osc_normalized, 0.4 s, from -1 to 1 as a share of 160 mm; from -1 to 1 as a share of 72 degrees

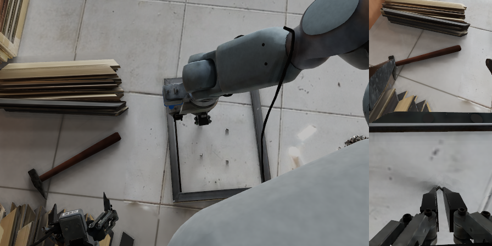R 419 -125 13, -1 0 -100, 96 -27 -1, 9. L 299 209 235, 80 -13 -58, -16 -99 0, 101. Camera 94 57 1204, 27 -11 -96, -39 -92 0

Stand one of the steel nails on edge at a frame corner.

[0.002, -0.001, 0.107, -0.001, -0.001, 0.000, 1.00, 0.000, 0.000, 0.000, 0.000, 0.000, 0.000, -1.00]
